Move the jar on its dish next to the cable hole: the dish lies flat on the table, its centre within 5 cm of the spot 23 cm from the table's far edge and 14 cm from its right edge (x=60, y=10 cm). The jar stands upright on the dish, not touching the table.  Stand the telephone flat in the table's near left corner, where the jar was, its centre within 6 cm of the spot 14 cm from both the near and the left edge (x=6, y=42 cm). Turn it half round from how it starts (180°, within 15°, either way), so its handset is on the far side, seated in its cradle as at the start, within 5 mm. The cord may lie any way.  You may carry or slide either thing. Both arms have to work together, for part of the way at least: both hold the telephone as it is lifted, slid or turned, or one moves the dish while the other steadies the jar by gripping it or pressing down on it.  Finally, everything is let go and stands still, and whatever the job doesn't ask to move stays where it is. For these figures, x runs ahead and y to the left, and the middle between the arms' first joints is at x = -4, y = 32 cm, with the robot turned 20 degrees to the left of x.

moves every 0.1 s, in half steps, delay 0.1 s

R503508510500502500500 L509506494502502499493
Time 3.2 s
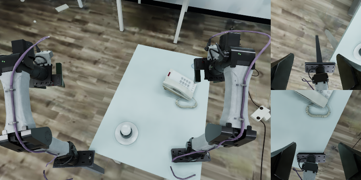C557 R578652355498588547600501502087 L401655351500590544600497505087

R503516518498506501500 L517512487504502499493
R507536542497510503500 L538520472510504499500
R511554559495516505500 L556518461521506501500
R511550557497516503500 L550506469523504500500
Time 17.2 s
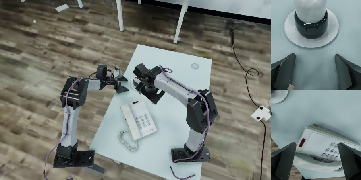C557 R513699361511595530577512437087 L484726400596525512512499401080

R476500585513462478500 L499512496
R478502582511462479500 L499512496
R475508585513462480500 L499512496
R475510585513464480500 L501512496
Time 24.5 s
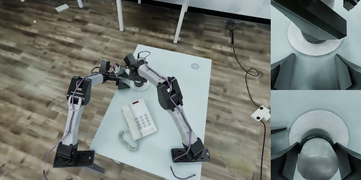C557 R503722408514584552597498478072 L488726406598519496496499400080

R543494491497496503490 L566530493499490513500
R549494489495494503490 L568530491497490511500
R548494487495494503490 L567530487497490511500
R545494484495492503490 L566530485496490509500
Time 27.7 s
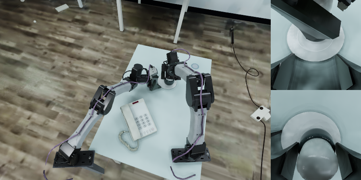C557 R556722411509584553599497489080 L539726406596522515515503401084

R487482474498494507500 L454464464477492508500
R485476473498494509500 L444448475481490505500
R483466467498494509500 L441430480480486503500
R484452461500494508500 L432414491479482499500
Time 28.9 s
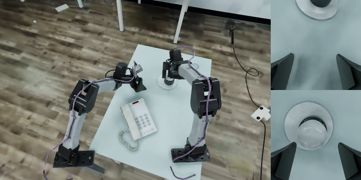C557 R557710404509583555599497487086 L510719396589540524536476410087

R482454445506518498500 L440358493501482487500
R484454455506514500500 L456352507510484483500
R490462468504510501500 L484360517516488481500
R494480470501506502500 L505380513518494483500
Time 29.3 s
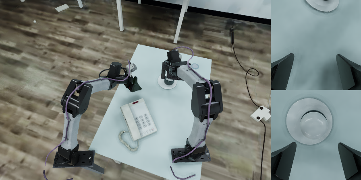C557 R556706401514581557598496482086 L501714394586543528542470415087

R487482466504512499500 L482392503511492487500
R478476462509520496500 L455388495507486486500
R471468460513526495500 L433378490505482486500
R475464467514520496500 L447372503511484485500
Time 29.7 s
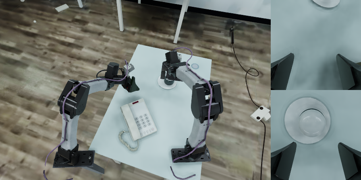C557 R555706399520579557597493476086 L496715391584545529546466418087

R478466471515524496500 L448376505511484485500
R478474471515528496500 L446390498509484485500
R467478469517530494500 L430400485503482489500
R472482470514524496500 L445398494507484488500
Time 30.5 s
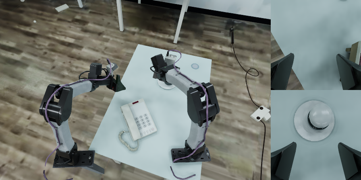C557 R545701396538568563589492455086 L473709388577550539561458433087

R473506484514532490500 L454406489507488488500
R477510483519540487500 L453408485507490488500
R479524489525546483500 L459412486507492488500
R478538487525548483500 L469410493511494487500
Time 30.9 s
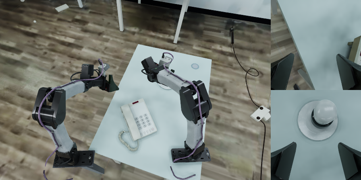C557 R539703397550560562581493442086 L462708385573553542567455441087

R495542487525548483500 L495412497515500488500
R507534488523544484500 L511416495517504487500
R512524484520536482500 L514416498519504487500
R511508481515526486500 L515414502520504489500
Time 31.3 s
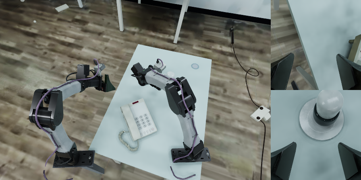C557 R536711399566550556567496426086 L458708384572555543569453445087

R509504479511520487500 L514410505522504488500
R507502478507516488500 L514410507522504488500
R505506480505516486500 L515408509524504488500
R505512478502514485500 L515408509524504488500
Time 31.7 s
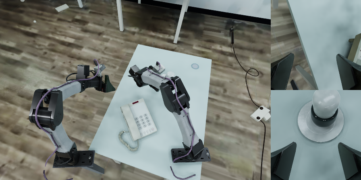C557 R536714400573544552558502418086 L458709384572555542569452445087

R506510476500512485500 L515406509524504488500
R508506473500510485500 L515408509524504488500
R506502474500510485500 L515408509524504488500
R506498476498506486500 L515408509524504488500
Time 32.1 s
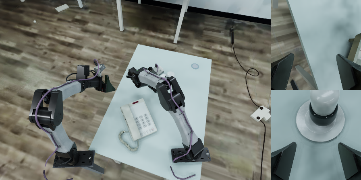C557 R536717400577541549552504415086 L458709384572556542569452446087

R506496474496502486500 L515406509524504488500
R507494471493500487500 L515406509524504488500
R506492474493500487500 L513414509522504488500
R506492474491498488500 L513424509520502489500
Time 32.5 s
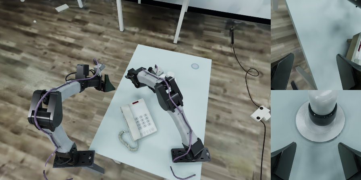C557 R536717400579540548550506413086 L458706384573554543568453444087

R504492476491498488500 L513430509518502489500
R504494476491498488500 L511430510518502491500
R504494476491498488500 L511430510520502491500
R504494476491498488500 L511430512520502491500
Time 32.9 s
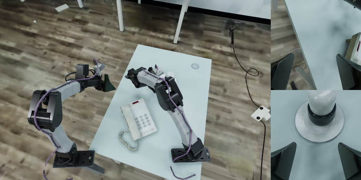C557 R536717400579540547549505413086 L458706383573554542568452444087

R504494476491498488500 L511430512520502491500
R504494476493498487500 L511430512520502491500
R502494477493498487500 L511430512520502491500
R502496477491496488500 L511430510520502491500
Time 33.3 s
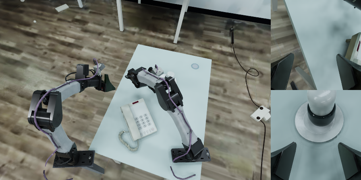C557 R536717400579539547549505413086 L458705383573553542568452444087

R502496477491496488500 L509436510518502491500
R502496477491496488500 L507452511515502494500
R502496477491496490500 L506468509511502495500
R502496477491496490500 L504472509510500497500
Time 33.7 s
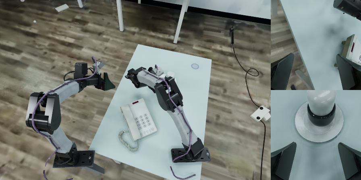C557 R536717400579539547549506413086 L459700384575550544566453442087

R502496477491496488500 L505472511510500497500
R502496477491496490500 L505474511510500497500
R502496477491496490500 L505474511510500497500
R502496477491496488500 L505472511510500497500
R502496477491496488500 L505474511510500497500
R502496477491496490500 L505474511510500497500
R502496477491496490500 L505474511510500497500
R502496477491496488500 L505474511510500497500
R502496477491496488500 L505474511510500497500
R503502479491496488494 L503474505508498498500
R503510479491496488494 L502476499504494499500
R504528483492496484495 L501482487494486500500
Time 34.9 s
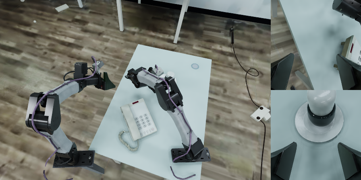C557 R536717400579539547549506413083 L459699384575548545566452442087

R506546484491494482500 L498492476484478502500
R507562488491494482500 L496508460474468505500
R508568492493492481500 L497520447465462507500
R513556495493494481500 L495526439456456507500
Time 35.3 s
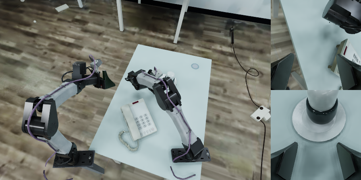C557 R536723400580537547550503413080 L460694381572549550570450449087

R520546497493494481500 L491530440453454508500
R528534497493496487500 L486534438451452509500
R532532496494498491500 L483538436449450509500
R544532495491500496500 L482540432447450510500
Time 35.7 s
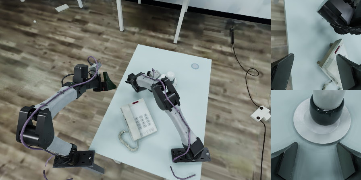C557 R538726402581528551554500416080 L461693374562557554577443471087

R552532493488502503500 L482540432447450512500
R562532492485504506500 L480540431447450512500
R566534491486504508500 L478540429447450512500
R562532492484502508500 L477540427450450513500
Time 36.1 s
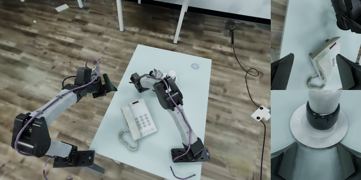C557 R544726404582524552554500416080 L461693366551568553580440498087

R558532491484500508500 L477538427450450513500
R556532492484500510500 L477536425450450513500
R555532490484498508500 L475534426450450513500
R556532492484498508500 L473530428450450515500
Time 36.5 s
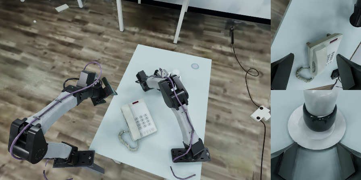C557 R552726406583523551552500415080 L461695356541578547578443527087

R556532492484496508500 L476524430452452514500
R556532492484496508500 L479520433454452514500
R556532492484496510500 L479514435456452515500
R556532492484494508500 L483518436456452515500
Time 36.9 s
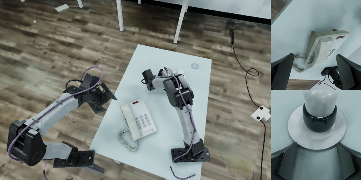C557 R560726407584523550551500414080 L461697347532588536571453553087

R553532490484494508500 L487520435456452515500
R553532490484494508500 L490526437455452516500
R553532490484492508500 L492532438455452516500
R553532490484492508500 L493534442455452518500
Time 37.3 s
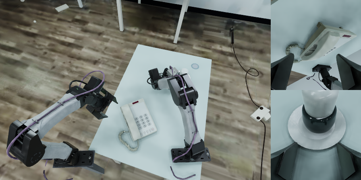C557 R568726409584524549550500414080 L464698339526593525558464573087

R555532490484492508500 L493540442454454520500
R553532490484492508500 L490536447457460519500
R553532488483492506500 L488532454463466518500
R552532486483492506500 L484526463472476518500
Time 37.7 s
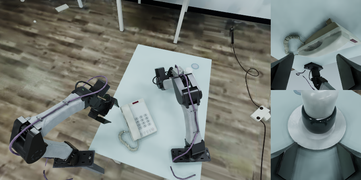C557 R576726410584525548550500413080 L466701333521597514543479588087

R550532487483490506500 L484522469475484517500
R539528482484490508500 L483520473479492516500
R525522477484490508500 L481518476483496515500
R497506466482490511500 L481516476485498514500
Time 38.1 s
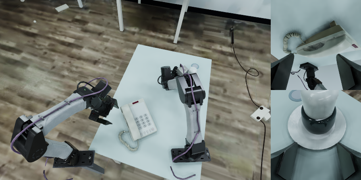C557 R583726411584525548550500413080 L466702332519598510535484592087

R477488458481492515500 L481516476485500514500
R461468446481494522500 L481516476485500514500
R447450437482494525500 L481516476485500514500
R449450445486496524500 L481516476485500514500
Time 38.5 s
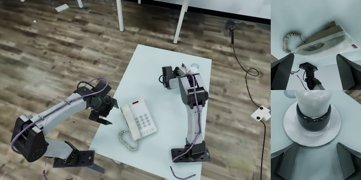C557 R583724407582532547550497414080 L466702332519598510534484593087

R442444443487496530500 L481516476487502514500
R443444438485498537500 L483516475487502514500
R451448440486500535500 L483516475487502514500
R448442435486500541500 L481516476487502514500
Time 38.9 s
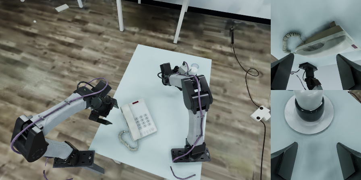C557 R577717401578544545551498414080 L466702332519598510534484593087

R444442426484500543500 L481516476487502514500
R448452429483500539500 L481516476487502514500
R444454419482500542460 L481516476487502514500
R438460411481502546460 L481516476487502514500
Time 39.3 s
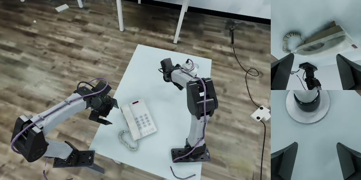C557 R572709395569558542550503413072 L466702332519598509534484593087

R444470418481500540460 L484514477487502514500
R438474413484502541460 L485512483490502511500
R435482407482502544466 L489506490494500508500
R437488409483502539488 L491502496498500507500
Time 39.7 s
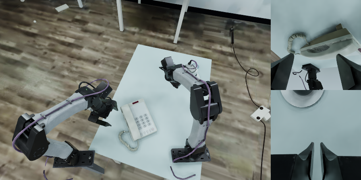C557 R566706387559572538548506413006 L465704329515599505535490593087

R437496399482502542500 L493502498
R436508388478502543500 L493502498
R440512387477502539500 L493504498
R436510388478502541500 L493504498
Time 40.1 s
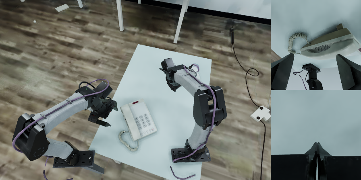C557 R558706378545582534546511412000 L465703329515599504536491593087

R431510386478502543500 L491504498
R437510390478502541500 L492504500
R436508387478504543500 L492504500
R433508385476504543500 L491504498
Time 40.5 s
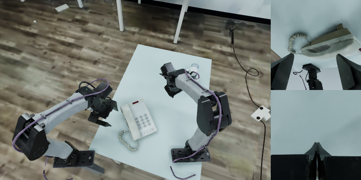C557 R551707368531591529544513411000 L465703329515599504536491593087

R438508388478504541500 L492504500
R436508388476502541500 L492504500
R436510387476504543500 L492502500
R442508395477504539500 L492502500
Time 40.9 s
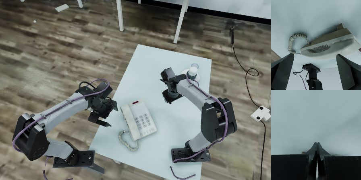C557 R543709357515596523541515410000 L465703329515599504536491593087

R444508403480504534500 L492502500
R447508417483502531500 L492504500
R453512421486502526500 L492504500
R461508438489502521500 L494504500
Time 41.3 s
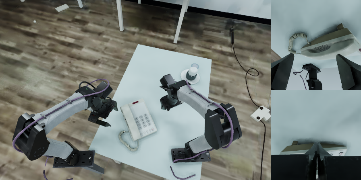C557 R537712346503599516539513409000 L465703329515599504536491593087

R466506449492504518500 L494502500
R470506456494504516500 L494502500
R474508455493502514500 L494502500
R476508457493502512500 L494502500
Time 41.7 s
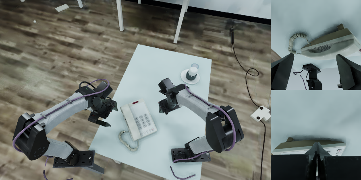C557 R534714343500599515538514408000 L465704329514599503536491593087

R479506458493502512500 L494502500
R479506460495502512500 L496502499
R479506460494502510500 L496502501
R481504459494500510500
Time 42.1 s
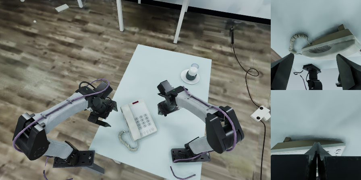C557 R533716341499599515537514408000 L465704329514599503536492593087

R484502463494500510500
R487500466494502510500
R490498468494502510500
R490496468494500510500
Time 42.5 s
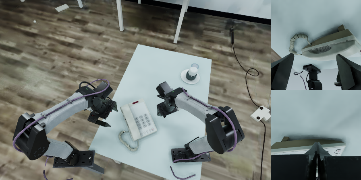C557 R532716340498599515537515408000 L465704329513599503536492593087

R489496466492500508500
R489496466492500508500
R490496468492500508500
R490496468492500508500
R490496468492500508500
R490496468492500508500
R490496468492500508500
R490496468492500508500
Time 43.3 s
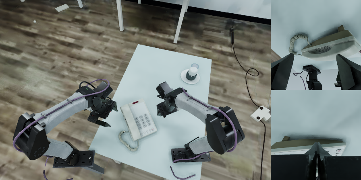C557 R531716340498599515537515408000 L464704329513599503536492593087

R494498469494500508500
R497500474493500504500
R501502481494500502500
R503502487
